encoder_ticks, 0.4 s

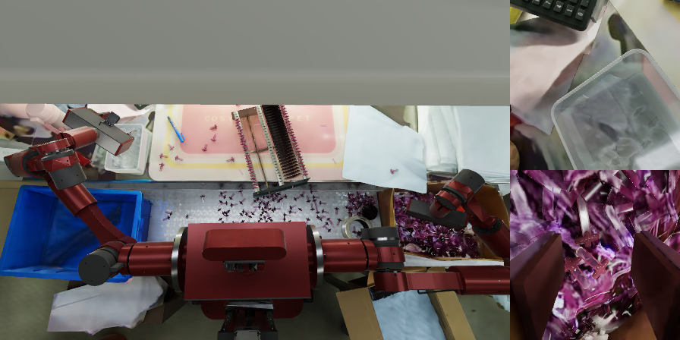R joints 87 5 -55 -131 102 130 63, 142 -655 87, -11 -39 -91, -38 -84 40, 36. L joints -18 51 -40 -121 -93 120 -40, 448 413 279, 58 -2 -81, -50 -80 -34, 92. Torso joints 386. Base. Camera 65 -20 1036, 28 0 -96, -2 -100 0
3037,2110,1422,561,3210,3530,2770,36,1848,2626,1587,672,994,3419,1589,92,386,0,0,2048

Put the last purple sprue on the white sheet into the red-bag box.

3041,2122,1424,560,3223,3528,2784,36,1848,2626,1587,672,994,3419,1589,92,386,0,0,2048
